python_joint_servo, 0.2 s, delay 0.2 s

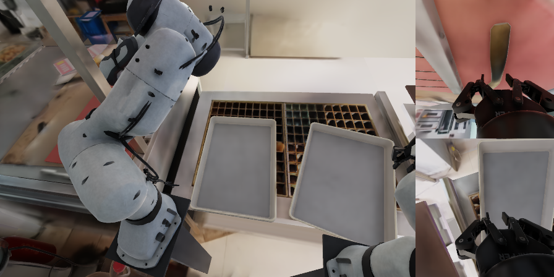R joints -61 58 30 -111 -56 141 17, 458 -547 197, -17 2 -98, 16 99 0, 42. L joints -31 61 62 -121 -41 148 -66, 435 695 376, -22 45 -87, -90 -44 0, 65. Camera -118 -8 1012, 55 28 -79, 29 -95 -13
right.servo_j([-1.066, 1.019, 0.530, -1.934, -0.986, 2.466, 0.299])
right.gripper.move(0.042)
left.servo_j([-0.537, 1.060, 1.077, -2.117, -0.708, 2.575, -1.158])
left.gripper.move(0.065)

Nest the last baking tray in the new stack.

left.servo_j([-0.552, 1.054, 1.088, -2.122, -0.702, 2.566, -1.163])
left.gripper.move(0.064)
